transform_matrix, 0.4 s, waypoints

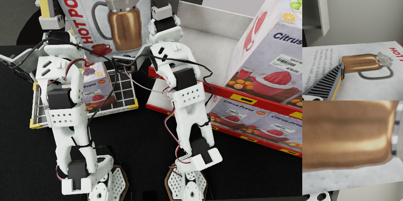R 287 -11 368, 93 35 15, -16 1 99, 76. L 262 130 365, 99 6 11, -11 -5 99, 73. Camera -3 -10 563, 42 -1 -91, -1 -100 0
right matrix: -0.339 -0.162 0.927 0.287 0.938 0.011 0.346 -0.011 -0.067 0.987 0.148 0.368; gripper: 0.076
left matrix: -0.061 -0.110 0.992 0.262 0.997 -0.050 0.056 0.130 0.044 0.993 0.113 0.365; gripper: 0.073

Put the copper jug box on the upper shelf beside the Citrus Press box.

right matrix: -0.164 -0.232 0.959 0.250 0.982 0.058 0.182 -0.071 -0.098 0.971 0.218 0.377
left matrix: 0.153 -0.186 0.971 0.262 0.987 -0.016 -0.158 0.056 0.045 0.982 0.182 0.372; gripper: 0.074
